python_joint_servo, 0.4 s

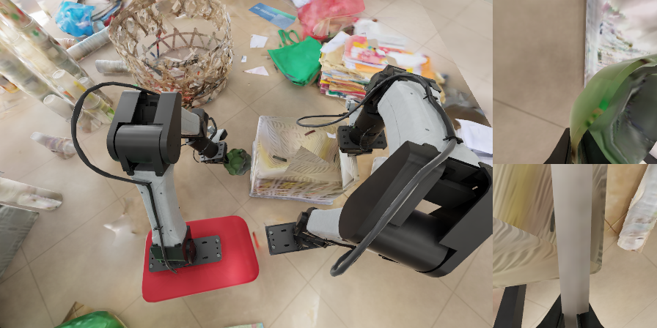R joints -32 84 63 -67 11 -19, 197 -332 352, -6 -19 -98, -22 -96 20, 8. L joints -10 127 62 -28 29 3, 310 35 150, -12 -46 -88, -19 -86 48, 7. Camera 0 0 850, 38 -6 -92, -14 -99 1
right.servo_j([-0.565, 1.461, 1.104, -1.164, 0.193, -0.338])
right.gripper.move(0.008)
left.servo_j([-0.177, 2.208, 1.089, -0.497, 0.499, 0.060])
left.gripper.move(0.007)

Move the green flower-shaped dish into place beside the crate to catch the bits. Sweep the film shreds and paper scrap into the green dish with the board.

right.servo_j([-0.548, 1.462, 1.076, -1.150, 0.223, -0.299])
right.gripper.move(0.004)
left.servo_j([-0.175, 2.201, 1.102, -0.510, 0.517, 0.057])
left.gripper.move(0.000)
